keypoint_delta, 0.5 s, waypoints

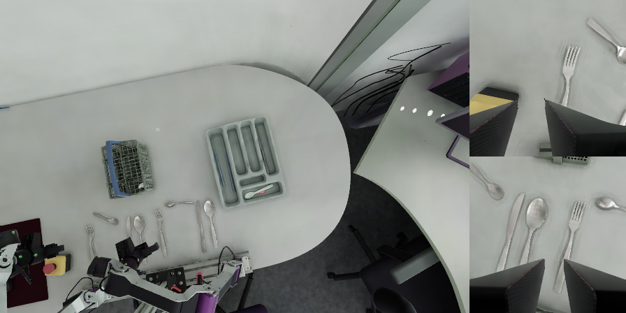R -345 938 -243, -8 98 17, 91 0 42, 21. L -695 965 -267, 2 100 -8, 96 0 27, 25. Camera 1094, 0 99 10, 100 0 0

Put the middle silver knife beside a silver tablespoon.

R506497503495500495503500499 L499501500507500500498500497
